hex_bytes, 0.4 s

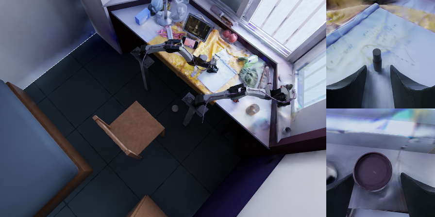R 991 1539 527, 92 38 -9, -10 -1 -99, 77. L 481 1628 857, 96 18 -21, -21 0 -98, 38. Camera 1650, 0 96 29, 100 0 0

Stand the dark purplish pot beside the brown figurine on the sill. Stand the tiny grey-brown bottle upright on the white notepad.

84F8176488018118021BC8D77FE69D80080A7FF8E4
